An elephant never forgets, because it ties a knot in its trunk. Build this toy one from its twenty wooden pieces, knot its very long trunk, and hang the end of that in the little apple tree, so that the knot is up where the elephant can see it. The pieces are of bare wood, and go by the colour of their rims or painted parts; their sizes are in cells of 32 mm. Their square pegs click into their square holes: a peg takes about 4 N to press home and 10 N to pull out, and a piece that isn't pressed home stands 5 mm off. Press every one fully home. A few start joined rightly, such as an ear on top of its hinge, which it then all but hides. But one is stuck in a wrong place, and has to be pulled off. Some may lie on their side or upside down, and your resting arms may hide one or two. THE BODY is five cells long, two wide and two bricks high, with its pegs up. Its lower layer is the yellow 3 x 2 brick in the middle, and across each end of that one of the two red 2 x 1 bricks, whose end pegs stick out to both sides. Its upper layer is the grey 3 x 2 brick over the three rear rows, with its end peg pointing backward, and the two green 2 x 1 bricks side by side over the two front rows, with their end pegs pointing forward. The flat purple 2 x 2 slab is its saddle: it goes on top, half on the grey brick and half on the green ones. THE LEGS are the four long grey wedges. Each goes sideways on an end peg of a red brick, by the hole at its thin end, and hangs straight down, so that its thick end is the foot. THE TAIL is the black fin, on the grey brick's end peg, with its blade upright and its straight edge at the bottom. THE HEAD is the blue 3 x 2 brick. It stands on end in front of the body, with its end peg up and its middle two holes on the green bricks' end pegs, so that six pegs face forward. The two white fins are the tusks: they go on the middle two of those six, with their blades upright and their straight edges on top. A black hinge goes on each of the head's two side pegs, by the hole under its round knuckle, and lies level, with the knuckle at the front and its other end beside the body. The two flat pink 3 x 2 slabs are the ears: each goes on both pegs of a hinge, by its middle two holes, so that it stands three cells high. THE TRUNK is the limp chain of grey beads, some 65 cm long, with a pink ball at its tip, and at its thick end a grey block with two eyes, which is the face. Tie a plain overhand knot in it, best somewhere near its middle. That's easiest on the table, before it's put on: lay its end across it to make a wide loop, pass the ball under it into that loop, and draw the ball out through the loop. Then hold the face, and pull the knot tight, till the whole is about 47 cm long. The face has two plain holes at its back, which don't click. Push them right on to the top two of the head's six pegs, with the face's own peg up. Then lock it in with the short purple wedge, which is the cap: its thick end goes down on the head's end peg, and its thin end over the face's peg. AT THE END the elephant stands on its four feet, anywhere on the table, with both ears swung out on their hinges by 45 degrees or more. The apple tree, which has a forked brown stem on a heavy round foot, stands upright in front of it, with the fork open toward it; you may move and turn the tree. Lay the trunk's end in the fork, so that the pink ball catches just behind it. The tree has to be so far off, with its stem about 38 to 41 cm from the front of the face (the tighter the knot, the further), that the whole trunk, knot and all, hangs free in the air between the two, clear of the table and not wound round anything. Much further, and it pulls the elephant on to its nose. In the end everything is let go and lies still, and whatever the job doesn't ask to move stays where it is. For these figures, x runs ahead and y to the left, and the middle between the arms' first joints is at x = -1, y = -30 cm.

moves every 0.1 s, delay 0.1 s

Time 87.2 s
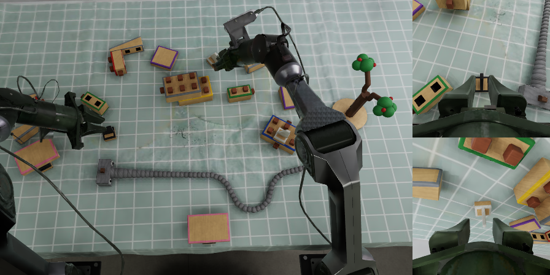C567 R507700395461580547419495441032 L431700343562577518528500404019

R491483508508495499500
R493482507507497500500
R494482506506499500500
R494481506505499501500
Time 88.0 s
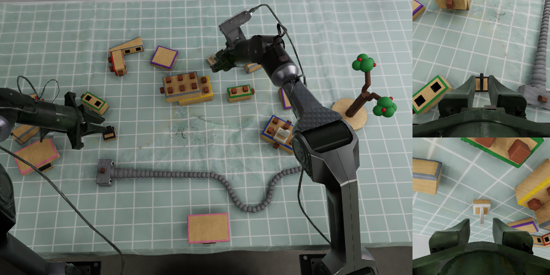C567 R506700396461579548422499438032 L431700343562577518528500404019

R495482505504500501500
R495482505504500501500
R495482505504500502500
R495482504504500502500
R495483504504500502500
R495483504504500502500
R495483504504500502500
R495483504504500502500
R495483504504500502500
R494483504504500502500
R495484504504500501500
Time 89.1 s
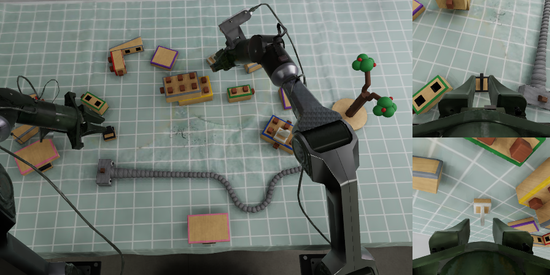C567 R506700396461579548422500438032 L431700343562577518528500404019

R496485503503500501500
R497486503503500501500
R498487503
R499488502
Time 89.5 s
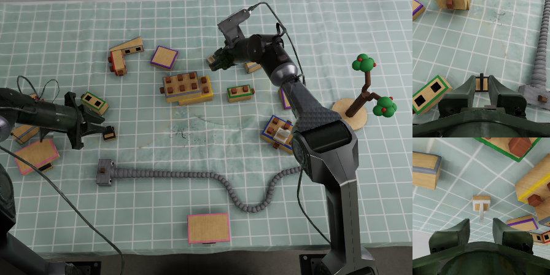C567 R505699397461578549422500437032 L431700343562577518528500404019

R499488502
R499488502
R498488502
R498488502
R499489502
R499489502
R499489502
R499489502
R499490502
R499490502
R499490502
R499490502
R499490502
R499491502
R499493502
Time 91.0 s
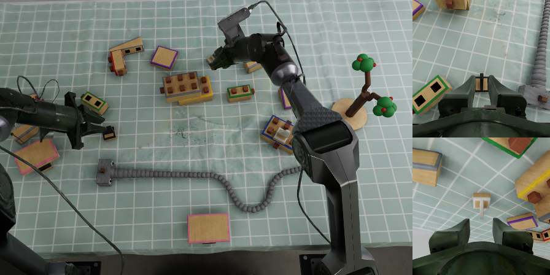C567 R505697397461577550422501437032 L431700343562577518528500404019

R500496501
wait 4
R499504502
R498509503
R496516505
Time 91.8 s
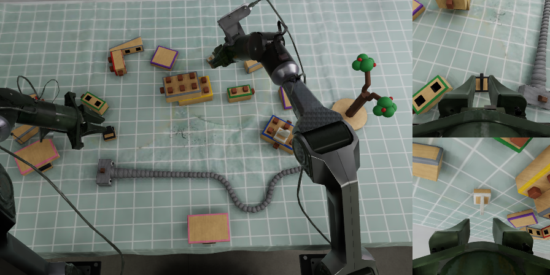C567 R505696398460576551422501437032 L431700343562577518528500404019

R495523506
R496527505
R497524503
R497520503
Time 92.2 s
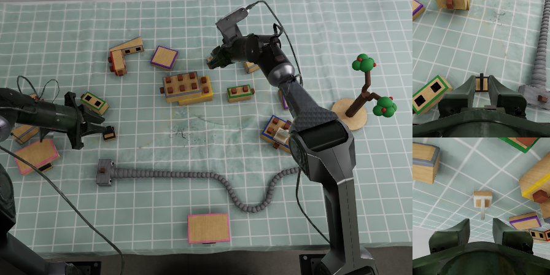C567 R504700399461576552422502438032 L431700343562577518528500404019

R497517503
R497516503
R497517502
R497515502
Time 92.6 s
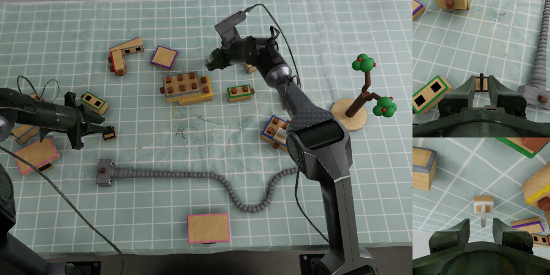C567 R503703400461576552421502438032 L431700343562577518528500404019

R497514501
R497514501
R498512500
R498511500
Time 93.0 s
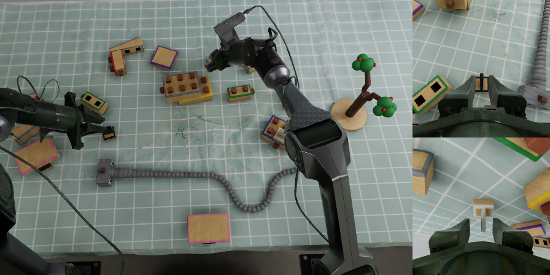C567 R503705401461576552421502438032 L431700343562577518528500404019

R498509500
R499509499
R499509499
R499509499
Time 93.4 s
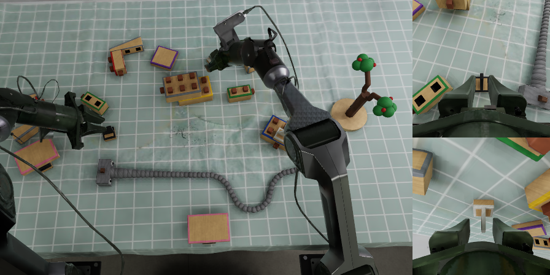C567 R503705401461576552422502438032 L431700343562577518528500404019

R499509499
R499510499
R499509499
R499509499
R499509499
R499509499
R498509498
R499508498
R499505499
R500505499
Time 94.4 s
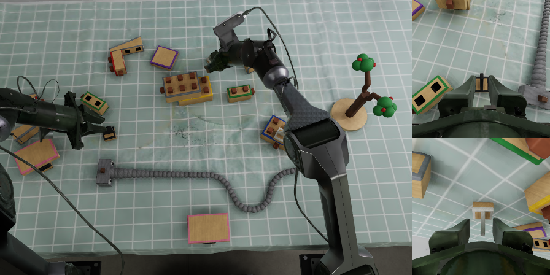C567 R503706401460576551422501438032 L431700343562577518528500404019

R500504499
R500504499
R500504499
R500504499
R500504499
R500504499
R500504499
R500503499
R500503499
R500503499
R500502500
R500503499
R500502499
hold
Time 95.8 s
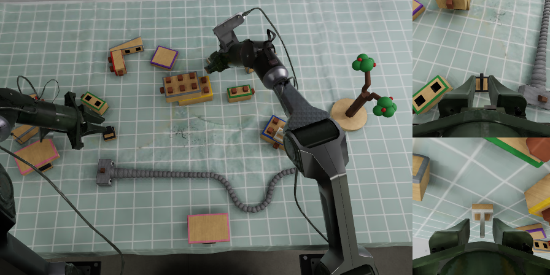C567 R502707401460576551422501438032 L431700343562577518528500404019

hold
R500502499499501500468
R500501500499501500468
R500501500499501500484
hold
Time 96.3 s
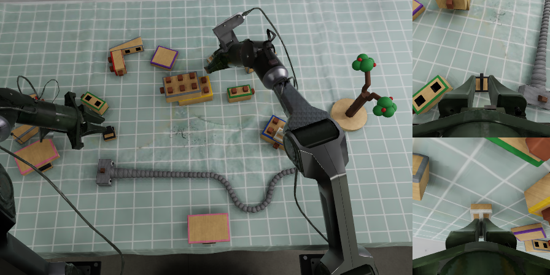C567 R502707401460576551422501438005 L431700343562577518528500404019

hold
hold
R501498499
R501495499
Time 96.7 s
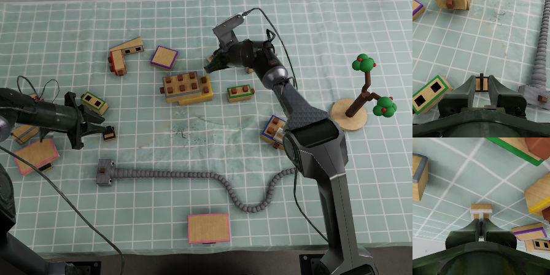C567 R502707401461576551421501438005 L431700343562577518528500404019

R501483498
R502472498
R512463493500498499496
R521456489500497498496
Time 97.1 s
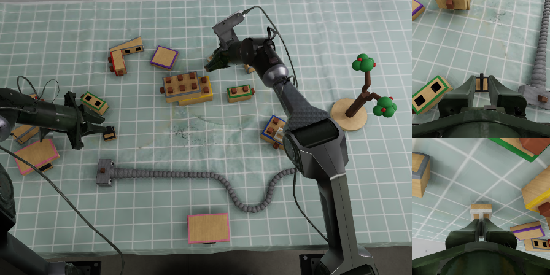C567 R503703400461578549422500438005 L431700343562577518528500404019

R530461484500495497496
R538472479498495497496
R537482477497495497496
R535487474496494498496
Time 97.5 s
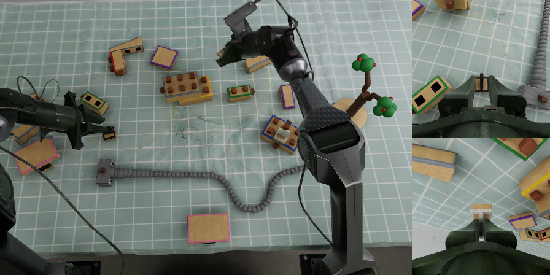C567 R511693396461579547425502434005 L431700343562577518528500404019

R534487471497494498496
R532488471498494498496
R532491470498493499496
R532495469498493500496
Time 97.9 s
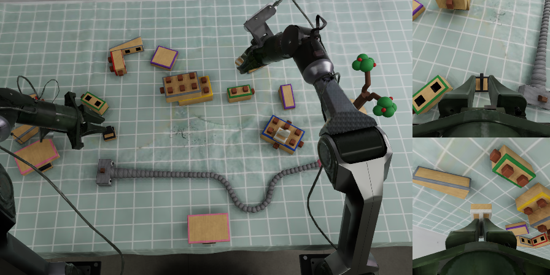C567 R522690387461582542429502430005 L431700343562577518528500404019

R532497469498493500496
R530498468499492501496
R529498466499492501496
R527498465499492502496
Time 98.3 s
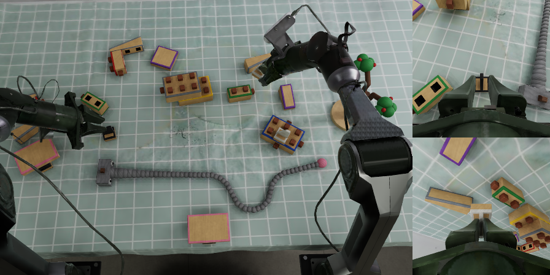C567 R533689378458583537435501424005 L431700343562577518528500404019

R525499463500493502496
R523499461501493503496
R521499461501493503496
R518498460502493504496
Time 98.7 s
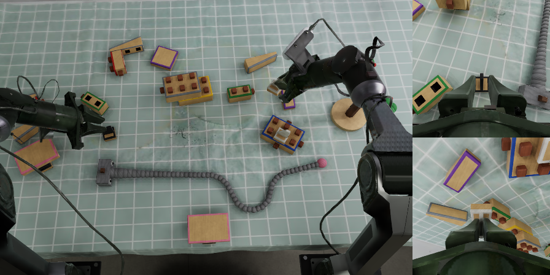C567 R544690366454582533441500419005 L431700343562577518528500404019

R516498460503493505496
R512498463503493505496
R508498473503495504496
R505500477503496503496
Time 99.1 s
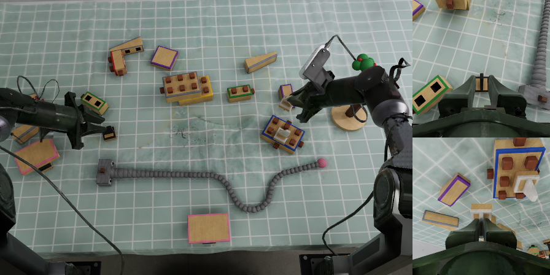C567 R549690355449580532446500416005 L431700343562577518528500404019

R503501479502497503496
R503502480502498503496
R502502482502498503496
R501504487502499503496
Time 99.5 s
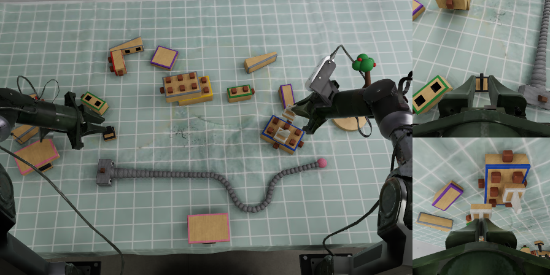C567 R551691350447578532449501414005 L431700343562577518528500404019

R500505492
R499506495
R500506497
R501506498
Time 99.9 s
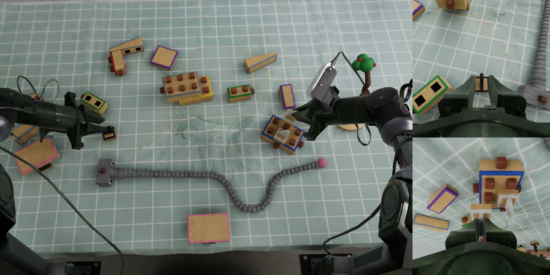C567 R551693348445577532450501414005 L431700343562577518528500404019

R501507498
R501506498
R501506497
R501505497
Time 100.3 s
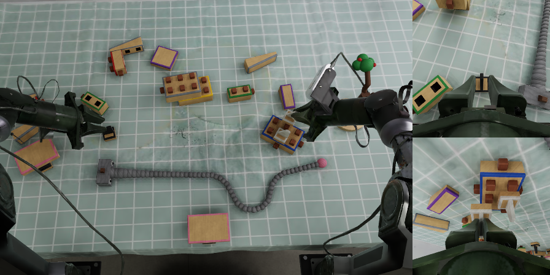C567 R551693348445577533450502413005 L431700343562577518528500404019

R501504497
R501504498
R500504498
R500504498
R500504498
R500504497
R500504497
R501503498
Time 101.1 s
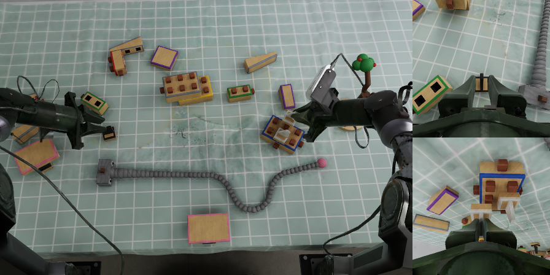C567 R551694348445577533450502414005 L431700343562577518528500404019

R501502498
R501502498
R501502498
R501502498
R500502498
R500502498
R500502498
R500502498
R500502498
R500502499
hold
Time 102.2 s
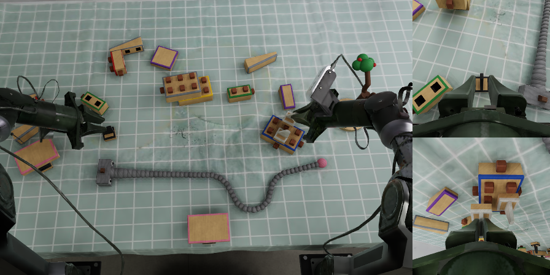C567 R551694347445577533449501414005 L431700343562577518528500404019

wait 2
R500501498
R499502496
R498502494
R497502494
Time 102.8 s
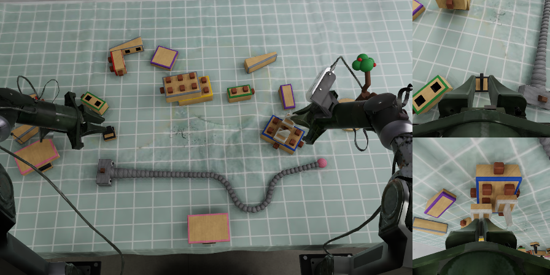C567 R551696346445577532449500414005 L431700343562577518528500404019

R498499496
R498496498
R498497498
R498498499
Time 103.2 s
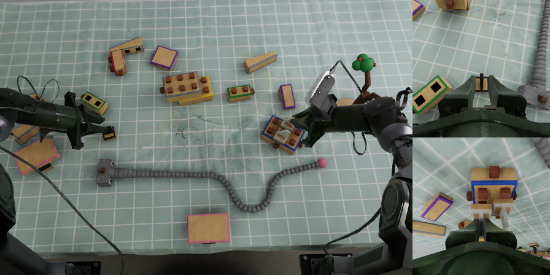C567 R550696345445577533448499414005 L431700343562577518528500404019

R498500499
R499503499
R499505498500499499496
R500506497
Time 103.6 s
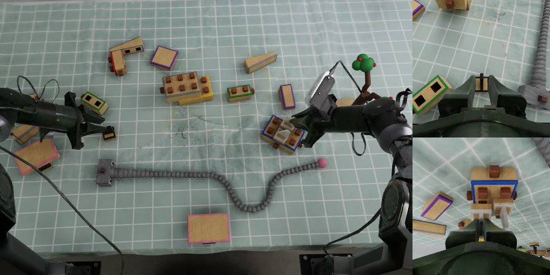C567 R550696345444576533449500414005 L431700343562577518528500404019

R500506497
R500506496
R500506496
R500506496
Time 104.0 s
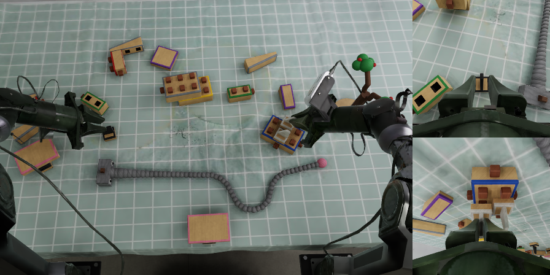C567 R550696346444576534449500414005 L431700343562577518528500404019

R500506496
R500506496
R500506496
R500506496
R499507493497498499496
R498508490496497499496
R497509488496497499496
R497510487496497499496
R496511486495496499496
R496511484495496499496
R496510485495496499496
R496506489496497500496
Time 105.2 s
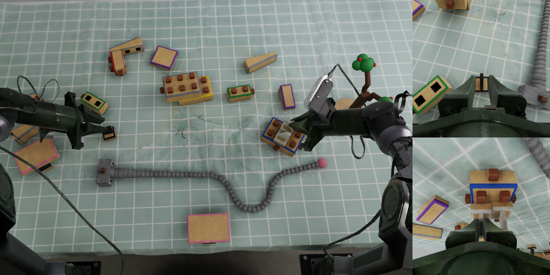C567 R550698344444577531450499414005 L431700343562577518528500404019

R496506490497497500496
R497506490497497500496
R497506490497497500496
R496506490496497500496
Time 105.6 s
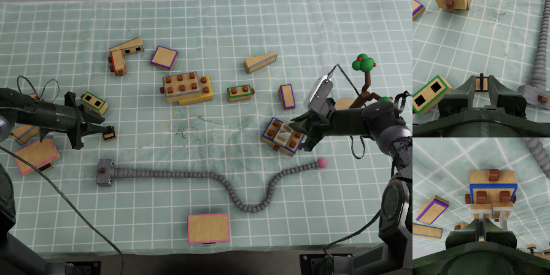C567 R550698344444577531450499414005 L431700343562577518528500404019

R496506489496497500496
R496505490496497500496
R497506490496497500496
R496505490496497500496
R496505490496497500496
R496506490496497500496
R496505490497497500496
R497505490497497500496
R497506490496497500496
R496505490496497500496
R496505490496497500496
R496506490496497500496
R496505490496497500496
R497505490496497500496
R497505490496497500496
R496506490497497500496
R496506490497497500496
R496505490496497500496
R497506490496497500496
R496505490496497500496
R496505490496497500496
R497505490496497500496
R499508492497498499496
R500510495498499499496
R502514494497499498496
R504518493496498497496
R504521491495498496496
R504522489494497496496
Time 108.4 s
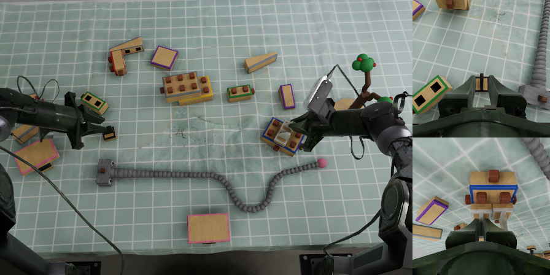C567 R550699343444577531450499413005 L431700343562577518528500404019

R504524487494497496496
R504524487494497496496
R505526486493497495496
R506527486493496495496
R506528486493496495496
R507529485493496494496
R507529485493496494496
R507529485493497494496
R507529485493497494496
R506529485492497494496
R506529485492497494496
R507529485493497494496
R507528485493497494496
R507529485493497494496
R507529485492497494496
R505520489495498496496
R503511494497499497496
R502507496498499498496
R501502499500500499496
R500504497499500499516
R500505496499500499516
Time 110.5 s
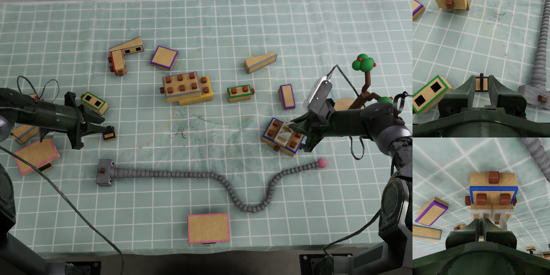C567 R550699343445577531450499413007 L431700343562577518528500404019

R500504496499499499510
hold
hold
hold
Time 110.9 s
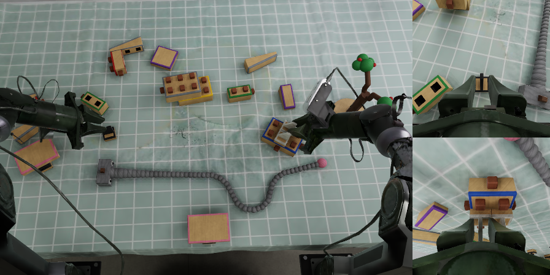C567 R551701343446578531450499414019 L431700343562577518528500404019

R500498499
R500497499
R502490499
R503483498
R507471496500499500500
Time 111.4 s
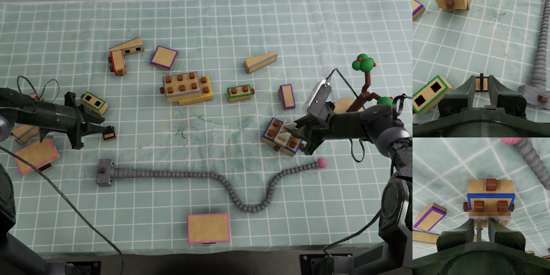C567 R551701342446579529451499413019 L431700343562577518528500404019

R510460495501499499500
R513462491500495495500
R514468487499491491500
R515482483497488487500
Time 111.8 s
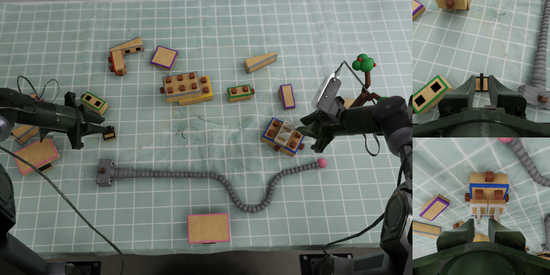C567 R554692340447581527455500411019 L431700343562577518528500404019

R516491480496486484500
R515501479496485483528
R514506479496484483528
R515511481497484483514
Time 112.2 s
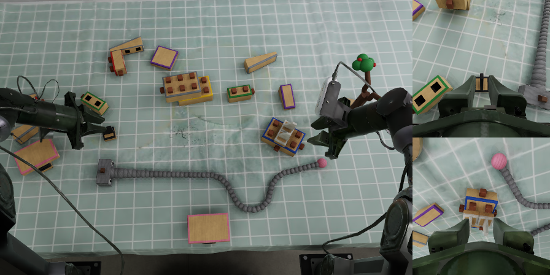C567 R560692332460591513471502404046 L431700343562577518528500404019

R517514482497484484500
R513510487498488488500
R512510490499490491500
R511511493500492492500
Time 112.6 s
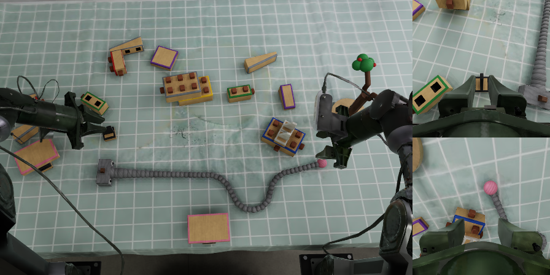C567 R565696327472596505486501401047 L431700343562577518528500404019

R511512493500493493500
R510511495500494494500
R508509496499495495500
R506508497499496496500
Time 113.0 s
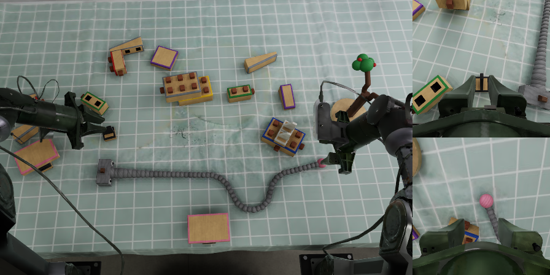C567 R568700325477597503493501400047 L431700343562577518528500404019

R506507497500497496500
R505507497500496497500
R505507498500496497500
R505507498500496497500
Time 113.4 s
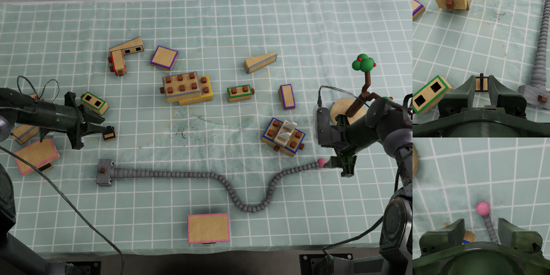C567 R570702324480598501497500400047 L431700343562577518528500404019

R504505499500498497500
R503503500
R501501500
hold
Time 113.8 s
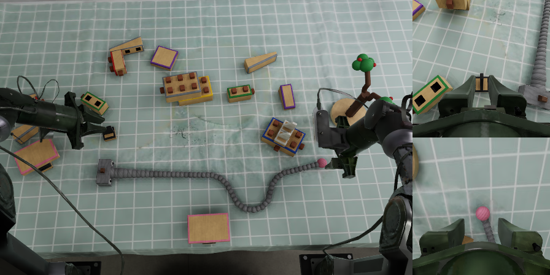C567 R571703323483598501499501400047 L431700343562577518528500404019

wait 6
R500504501
R500509501
R500518501
R500526500
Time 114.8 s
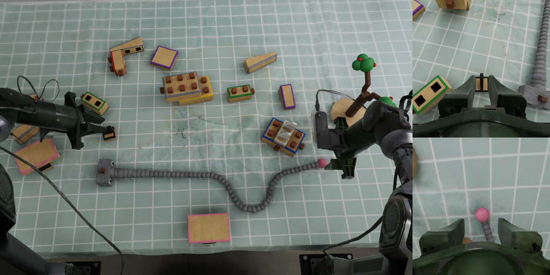C567 R571705323483599501499500400047 L431700343562577518528500404019

R500526500
R499523501
R499515502
R498510502
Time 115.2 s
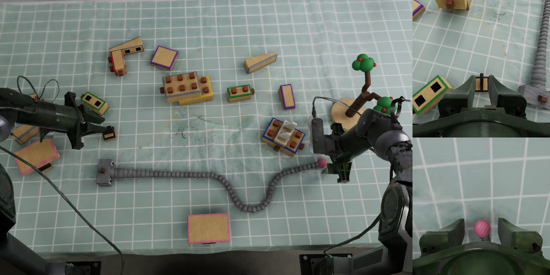C567 R572713323485599501499500400047 L431700343562577518528500404019

R498503501
R498499501
R498498501
R498498500
